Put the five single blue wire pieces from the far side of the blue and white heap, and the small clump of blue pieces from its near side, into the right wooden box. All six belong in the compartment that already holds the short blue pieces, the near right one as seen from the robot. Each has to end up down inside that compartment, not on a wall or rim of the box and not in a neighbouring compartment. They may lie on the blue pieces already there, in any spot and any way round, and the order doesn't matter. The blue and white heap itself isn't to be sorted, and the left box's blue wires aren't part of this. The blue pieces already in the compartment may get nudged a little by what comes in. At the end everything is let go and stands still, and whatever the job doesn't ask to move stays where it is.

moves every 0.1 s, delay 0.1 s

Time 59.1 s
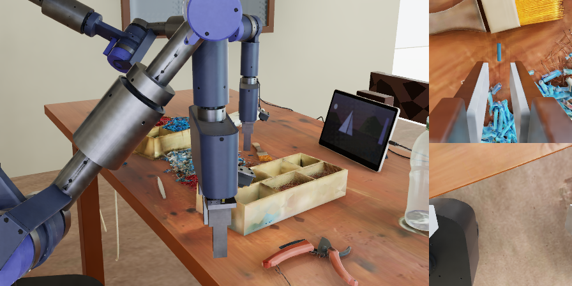C518 R499586414503600501515501401090e442572396 L521607576499600500493500400014e446535617

L500503500
hold
hold
hold
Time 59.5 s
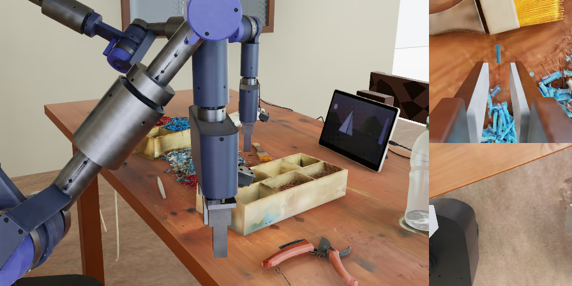C518 R499586414503600501515501401090e442572396 L522607575499600500493500400014e446536617

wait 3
L501502500
L501503500
L500503500
L500503500
L500503500
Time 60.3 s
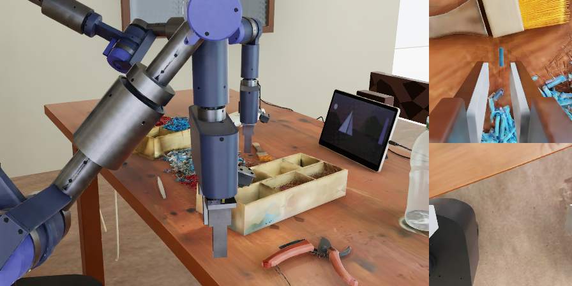C518 R499586414503600501515501401090e442572396 L522608576499600500494500400014e446536617

L500502500
L501501500
L502501500
L502500500
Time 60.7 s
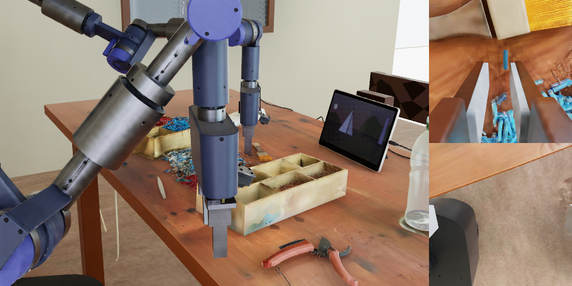C518 R499586414503600501515501401090e442572396 L522610577499600500494500400014e446536617

L502500499
hold
L501501500
L500502500
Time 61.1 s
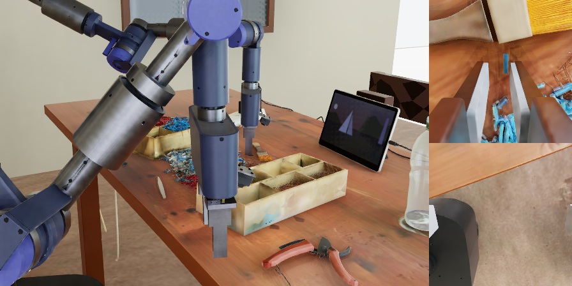C518 R499586414503600501515501401090e442572396 L523610577499600500494500400014e446535617

L500502500
L500502499
hold
hold
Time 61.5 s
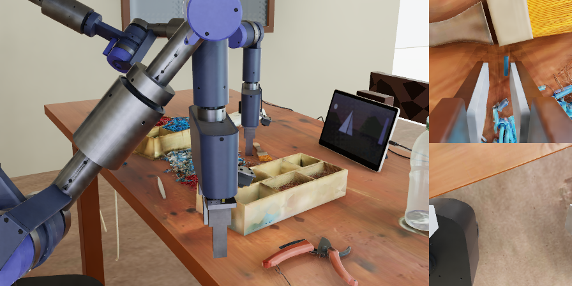C518 R499586414503600501515501401090e442572396 L523610577499600500494500400014e446535616

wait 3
L500500500500501500495
L500500500500501500495
L500501500500500500495
L500501500500500500495
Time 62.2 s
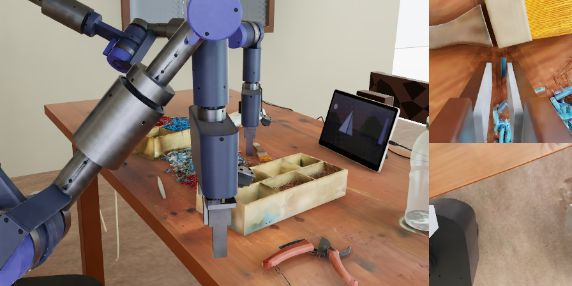C518 R499586414503600501515501401090e442572396 L523610577500600500493500400008e446535616

L500500500500500500495
hold
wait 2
L499494500500500500507
L499488500
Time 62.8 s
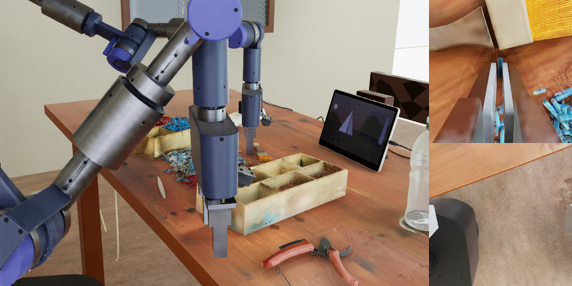C518 R499586414503600501515501401090e442572396 L523610577500600500493500400004e446535616

L500486500
L500486501
L500486501
L500485501
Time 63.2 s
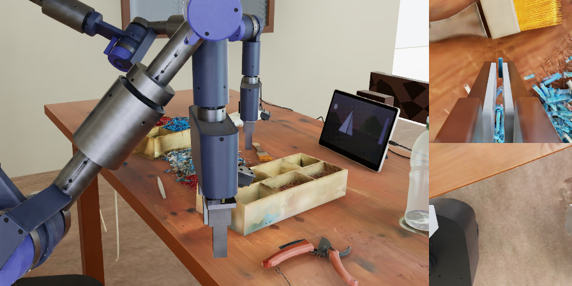C518 R499586414503600501515501401090e442572396 L522605576500600500491500400004e447534617

L501491500
L501497500
hold
hold
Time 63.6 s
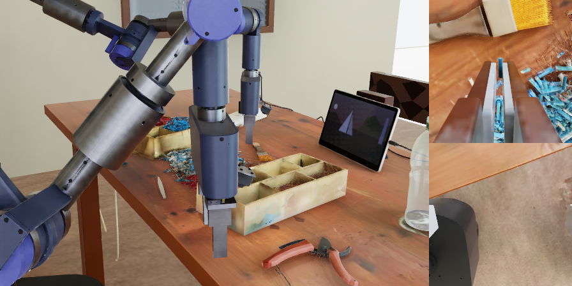C518 R499586414503600501515501401090e442572396 L523602576500600500491500400004e447533617

hold
L501500498e501499499
L504498491499498498500e501497498
L508494482498496496500e502495496
L510491472497495494500e503493493
L513488464497494493500e504490491
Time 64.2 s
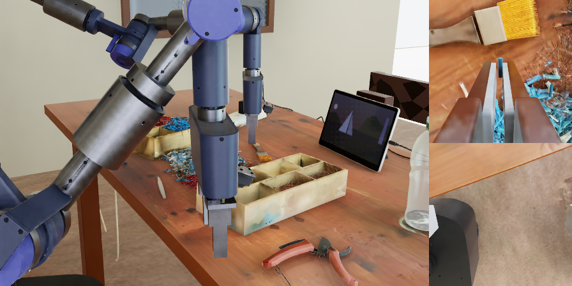C518 R499586414503600501515501401090e442572396 L525601572503600498497498400004e448532616

L513487455496494492500e505487488
L513485449494492491500e505486488
L511484444493491491500e505485487
L508483439491491492500e505483485
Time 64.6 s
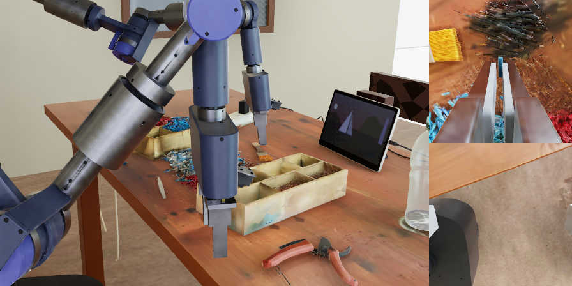C518 R499586414503600501515501401090e442572396 L531595552516598492508491401004e450527612

L504484436490491493500e504483484
L500485435489491493500e504483484
L495486434489491494500e503483483
L491489437488490497500e502482482
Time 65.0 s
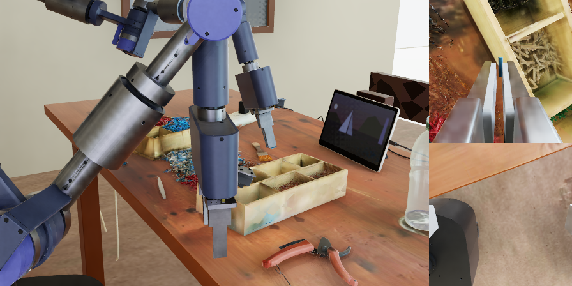C518 R499586414503600501515501401090e442572396 L532589525528594481521474406004e452520605

L487491439488491498500e502482482
L485494444488491499500e501482483
L482497448488491501500e500484484
L482500455489492502500e500485484
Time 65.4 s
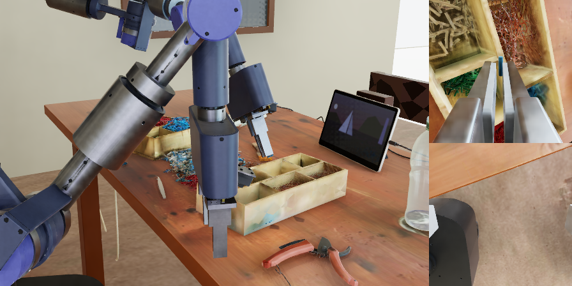C518 R499586414503600501515501401090e442572396 L527586500534589469535457416004e452512598

L482501460490493502500e499486485
L483503467492493503500e499487486
L484504472493493503500e499489487
L487504477493494503500e499491490
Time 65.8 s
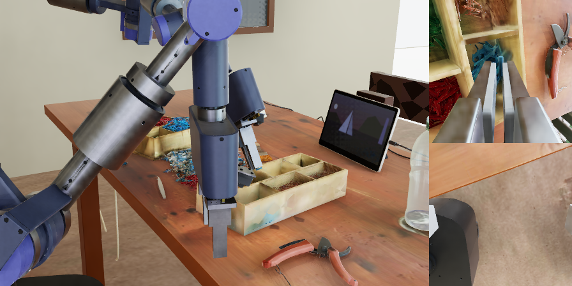C518 R499586414503600501515501401090e442572396 L519587484535585461546448428004e452507592

L490504483495496503500e499493493
L493503489497497502500e499495495
L495501494498498501500e500497498
L498500498e501498501
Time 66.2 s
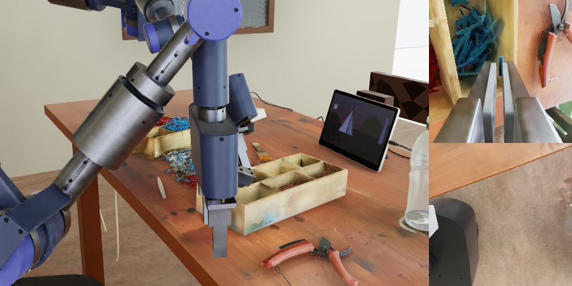C518 R499586414503600501515501401090e442572396 L515588477534584457552445435004e452504589

hold
hold
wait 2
L503508497e496507494
L508526491e487520479
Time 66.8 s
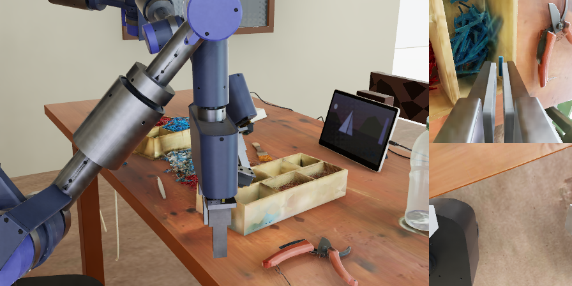C518 R499586414503600501515501401090e442572396 L515588477534583457553445435004e451505588

L509539488e479529469
L504534490e481524474
L500516496e491511488
L499503499
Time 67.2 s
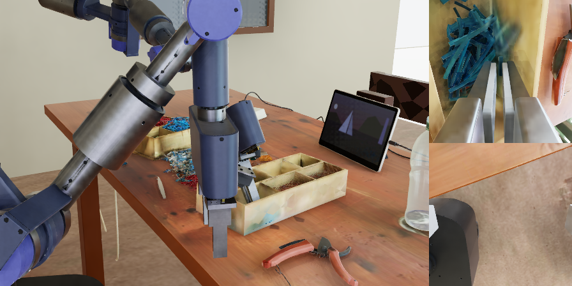C518 R499586414503600501515501401090e442572396 L518601474534583457553445435004e445513579

hold
hold
hold
L500500500500499500514
L500500500500499500506
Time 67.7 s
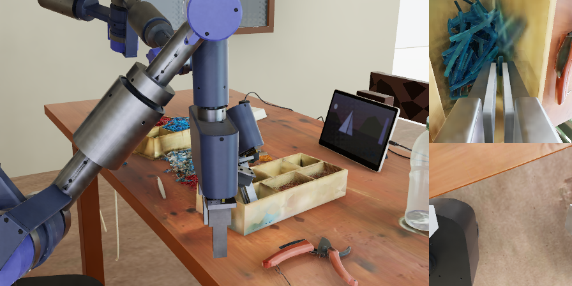C518 R499586414503600501515501401090e442572396 L518601473534584457553445435008e444513578

L500500500
hold
hold
hold
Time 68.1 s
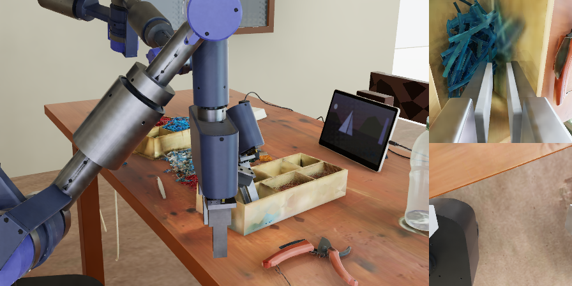C518 R499586414503600501515501401090e442572396 L518601473534583457553445436009e445511579

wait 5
L500492500e504495503
L500471501e512480511
L499447503499500500500e520462521
L498431509e523449528
L494429513e519446530
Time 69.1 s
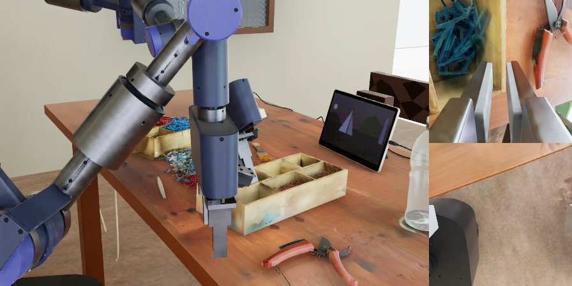C518 R499586414503600501515501401090e442572396 L516586473534583456553444436009e449503584

L492439515e513452526
L494460512501500499500e507467517
L498484506e502486506
L499497501
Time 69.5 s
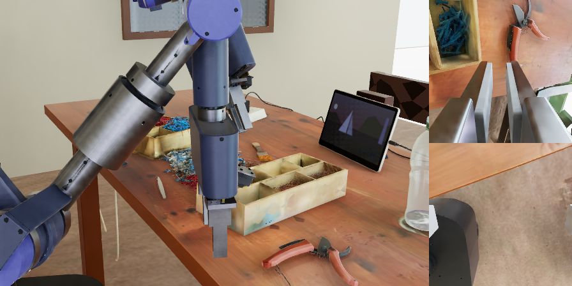C518 R499586414503600501515501401090e442572396 L514564478535583456552444436009e455486593

hold
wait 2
L495505503502502500500e501503502
L482519512505506502500e502511508
L463536524510512504500e504522516
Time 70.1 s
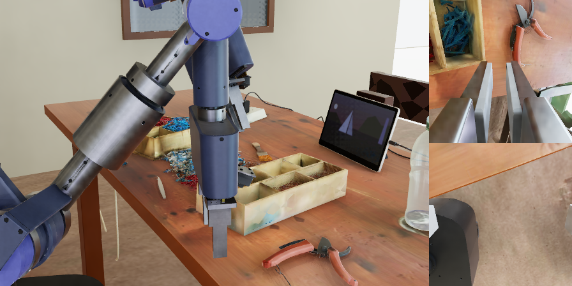C518 R499586414503600501515501401090e442572396 L511566479533584458552446433009e455487594

L446548535514518505500e504532523
L433551545516523506500e503541529
L426549555517527506500e500548535
L423542563516530505500e496552540
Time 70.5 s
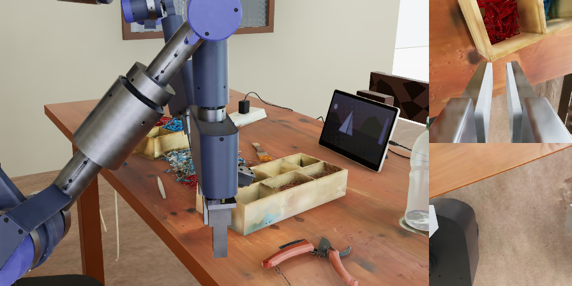C518 R499586414503600501515501401090e442572396 L487585495516594470531466411009e456501604

L424533568514532504500e490555543
L431523571513533503500e485555545
L440515572511532502500e480553543
L450508572509529501500e476548543
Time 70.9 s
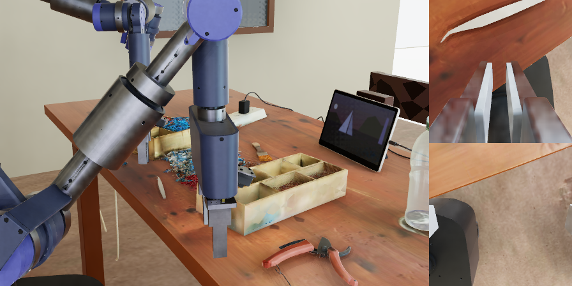C518 R499586414503600501515501401090e442572396 L457597524501599486484486402009e452523622

L459503569508526500500e474543541
L467500561507522499500e474536535
L475498552505517499500e477528530
L483498539504513499500e481520523
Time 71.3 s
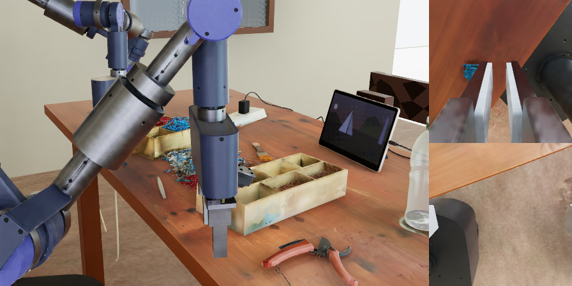C518 R499586414503600501515501401090e442572396 L441598551499600497449497414009e442539637

L491499524502507499500e489511513
L496499509e495504506
L499500502
hold
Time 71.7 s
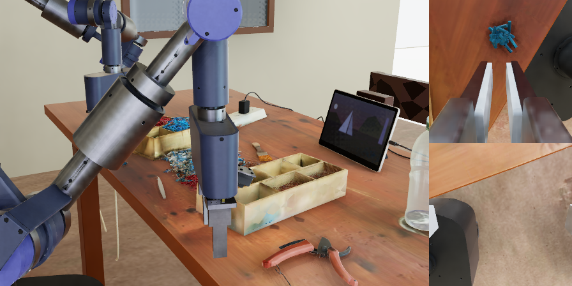C518 R499586414503600501515501401090e442572396 L437597560499600500442500419009e438544642

hold
hold
L502504498500508500535
L503508497500516500535
L504509497500517500518
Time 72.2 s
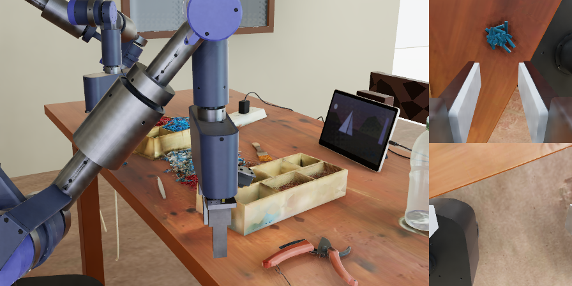C518 R499586414503600501515501401090e442572396 L437599559499600500432499426045e438543642

L504509497500516500500
L502506498500510500500e496506497
L502505498500509500500e495508496
L501507497500511500500
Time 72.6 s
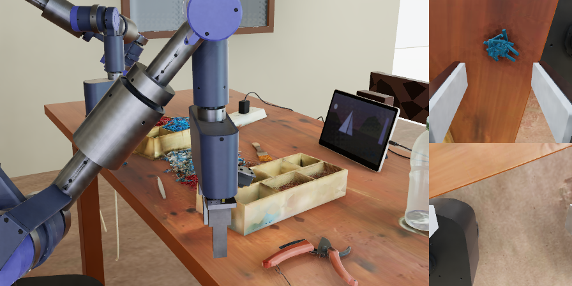C518 R499586414503600501515501401090e442572396 L439601559500600500421500439045e438543643

L502506498500510500500
L502505498500510500500
L502506498500510500500
L502505498500509500500e497505497
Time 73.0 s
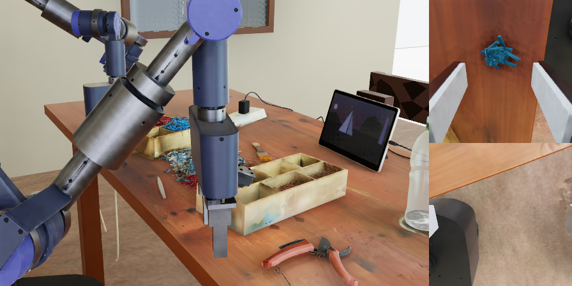C518 R499586414503600501515501401090e442572396 L440604557499600500412499452045e438544642

L501504498500508500500e496507496
L500505499500504500500
L500504500
L500504500
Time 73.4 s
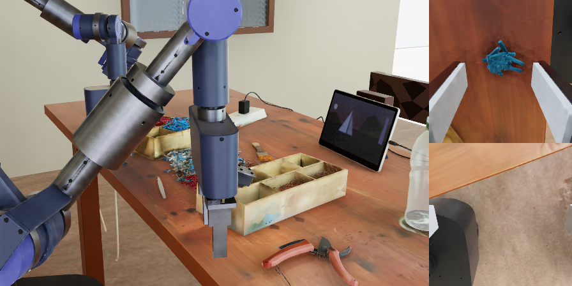C518 R499586414503600501515501401090e442572396 L440606557500600500408500460045e437545642

L500504500
L500503500e494508497
L500502500e493509497
L499503499
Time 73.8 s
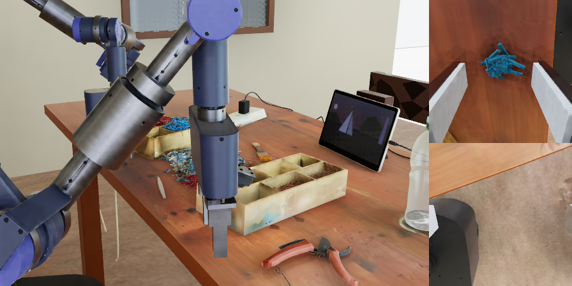C518 R499586414503600501515501401090e442572396 L440607557500600500408500460045e436546642

L500503500
L500502500
L500502500
L500502500e495507497
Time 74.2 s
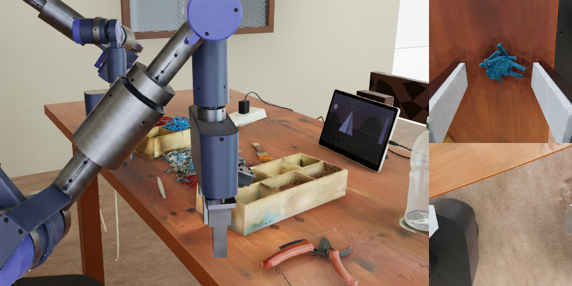C518 R499586414503600501515501401090e442572396 L440608557500600500408500460045e434548642

L500502500e493508497
L499503499
L500503500
L500502500
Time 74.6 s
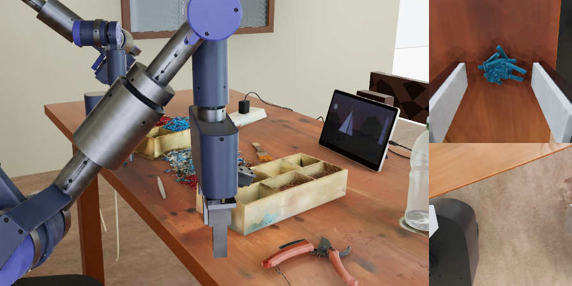C518 R499586414503600501515501401090e442572396 L440609557500600500408500460045e433550641

L500502500
Le496505497
Le496505497
hold
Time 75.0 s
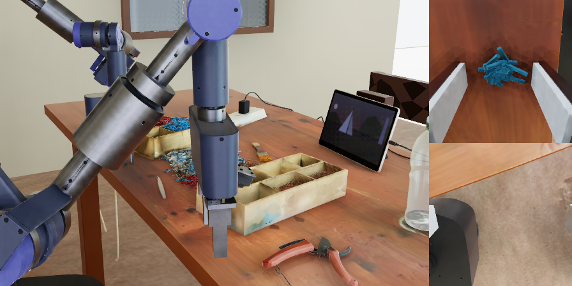C518 R499586414503600501515501401090e442572396 L440610557500600500408500460045e432551641

hold
hold
L500500500500500500495
L500500500500500500495
L500500500500500500495
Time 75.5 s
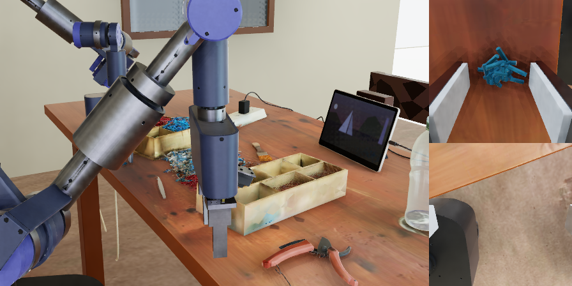C518 R499586414503600501515501401090e442572396 L440610557500600500408500460040e431551641

L500500500500500500495
L500500500500500500495
L500500500500500500495
L500500500500500500495
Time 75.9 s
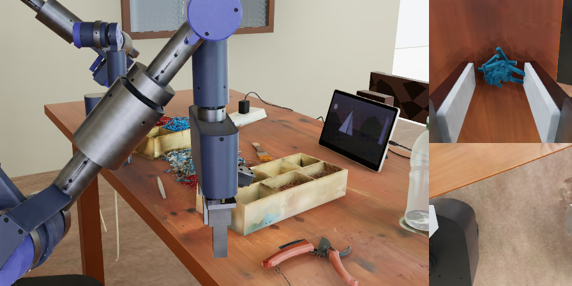C518 R499586414503600501515501401090e442572396 L440610557500600500408500460032e431551641

L500500500500500500495
L500500500500500500495
L500500500500500500495
L500500500500500500495
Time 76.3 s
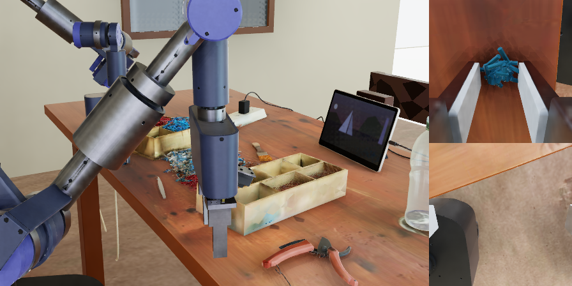C518 R499586414503600501515501401090e442572396 L440610557500600500408500460025e431551641

L500500500500500500495
L500500500500500500495
L500500500500500500507
L500494500
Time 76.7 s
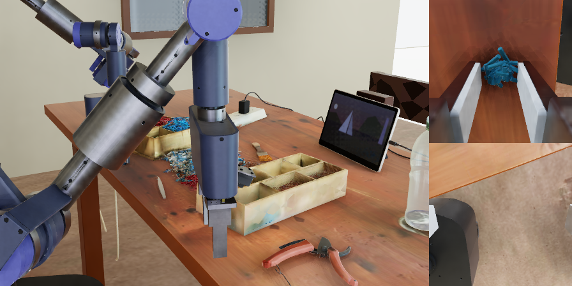C518 R499586414503600501515501401090e442572396 L440610557500600500408500460025e432551641

L500488500
L500485500
L500485499
L500488500
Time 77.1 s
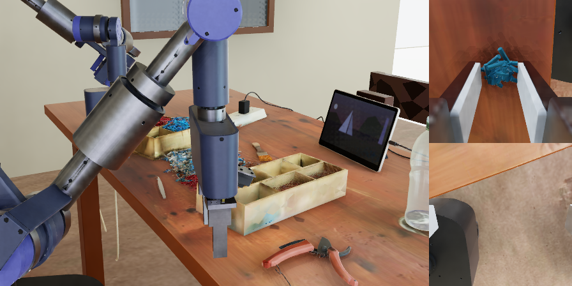C518 R499586414503600501515501401090e442572396 L440606557499600500408500460025e432551640

L500488500e499503494
L500486500e498504492
L500486499
L500485499
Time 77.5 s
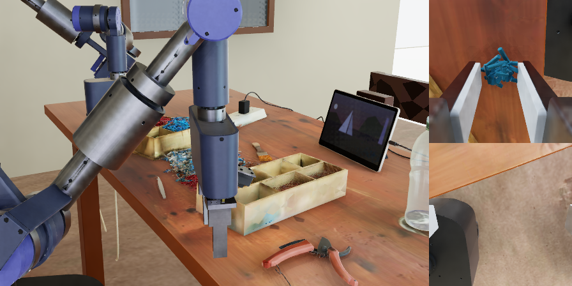C518 R499586414503600501515501401090e442572396 L441600557500600500408500460025e433550638

L500487500
L500493500
Le498503497
Le497504497
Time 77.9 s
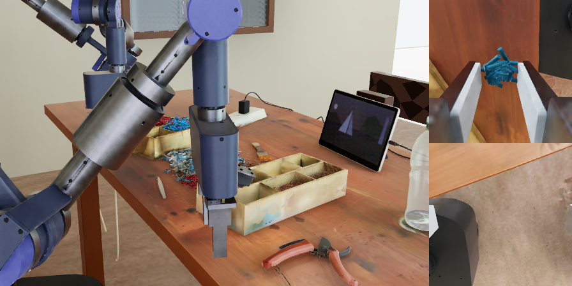C518 R499586414503600501515501401090e442572396 L441596557500600500408500460025e434550637

hold
hold
hold
L501501496e502498497
L504502485499501501500e508493492
